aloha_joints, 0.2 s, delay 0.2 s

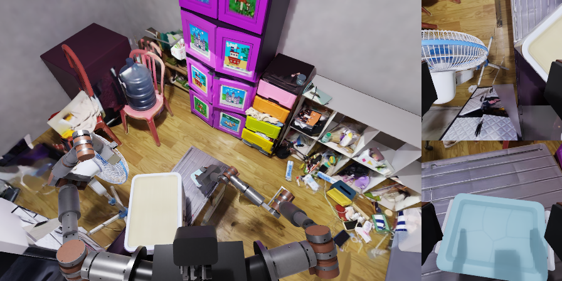R joints -56 87 53 -64 21 45 3, 570 2 144, 52 46 -72, 66 -75 0, 72. L joints -157 -53 123 -117 -72 131 -28, 475 410 580, 26 -1 -97, -66 -73 -17, 72. Camera -94 -34 1548, 54 -2 -84, -5 -100 0
[-2.741, -0.934, 2.146, -2.044, -1.252, 2.278, -0.483, 1.00, -0.982, 1.512, 0.917, -1.114, 0.374, 0.779, 0.049, 1.00]

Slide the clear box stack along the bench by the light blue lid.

[-2.741, -0.934, 2.146, -2.044, -1.252, 2.278, -0.483, 1.00, -0.963, 1.541, 0.917, -0.987, 0.389, 0.693, 0.010, 1.00]
